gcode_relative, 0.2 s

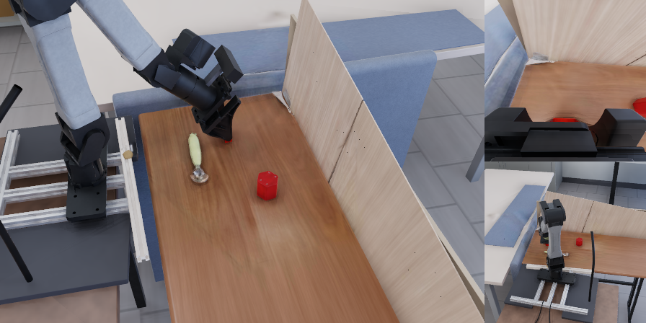R 281 118 19, 70 8 -71, 11 -99 -1, 44. Camera 170 -684 705, 13 71 -70, 98 -19 0

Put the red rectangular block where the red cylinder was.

G91 G1 X19.3 Y-11.1 Z12.4 A-0.4 B0.9 C0.0 S0.0
